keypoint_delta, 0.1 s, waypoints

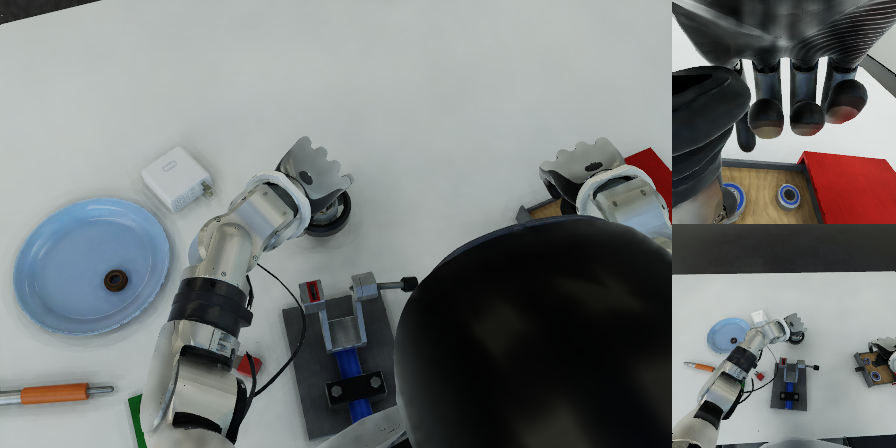R 254 653 400, 8 100 0, 13 -1 -99, 31, tips -6 -69 136, -7 -113 134, 5 -76 88, 19 -80 85, 30 -85 75. L -27 674 418, -14 97 18, 64 -5 77, 69, tips -10 57 138, -10 141 132, 7 79 84, 22 81 85, 36 82 77. Camera 714, 0 86 50, 100 0 0

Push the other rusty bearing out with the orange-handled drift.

R500499501500500504501500494t500499500i500501500l500500500 L500484502481506472506495501t500500500i500500500r500500500
